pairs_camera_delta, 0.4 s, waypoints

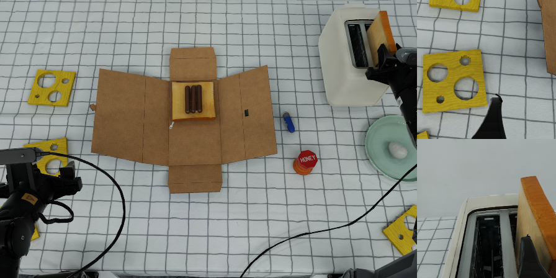R 407 -199 800, -5 -83 56, 100 -1 9, 27. L -305 59 701, -6 -37 93, 100 -8 3, 65. Camera 857, 0 -39 -92

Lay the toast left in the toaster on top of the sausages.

R: position x=+1 y=-1 z=+6 rotation rx=-0.8 ry=+0.2 rz=+0.6 grip=+1 | L: position x=+0 y=+0 z=+0 grip=-1
